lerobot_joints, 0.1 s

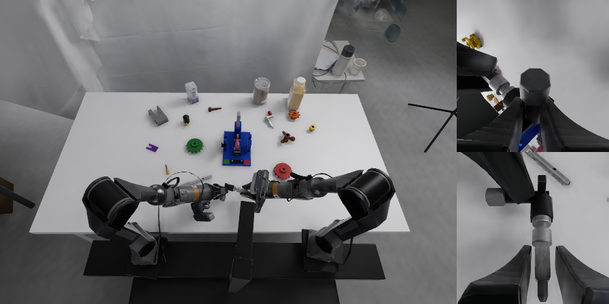R joints 49 92 -18 -55 -35 21, 186 -43 64, 25 74 -63, 96 -29 3, 21. L joints -40 86 -17 42 -35 98, 184 40 65, 32 -74 -59, 23 66 -71, 13. Camera -173 38 927, 52 -2 -85, -1 -100 2
{"right_j1.pos": 49.2, "right_j2.pos": 92.3, "right_j3.pos": -18.4, "right_j4.pos": -54.9, "right_j5.pos": -34.7, "right_j6.pos": 21.1, "right_grip.pos": 20, "left_j1.pos": -39.9, "left_j2.pos": 86.0, "left_j3.pos": -16.9, "left_j4.pos": 41.9, "left_j5.pos": -34.8, "left_j6.pos": 98.0, "left_grip.pos": 12}

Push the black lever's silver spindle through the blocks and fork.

{"right_j1.pos": 48.7, "right_j2.pos": 91.9, "right_j3.pos": -18.4, "right_j4.pos": -56.0, "right_j5.pos": -34.4, "right_j6.pos": 21.7, "right_grip.pos": 25, "left_j1.pos": -40.0, "left_j2.pos": 85.8, "left_j3.pos": -16.7, "left_j4.pos": 41.7, "left_j5.pos": -34.7, "left_j6.pos": 98.0, "left_grip.pos": 0}
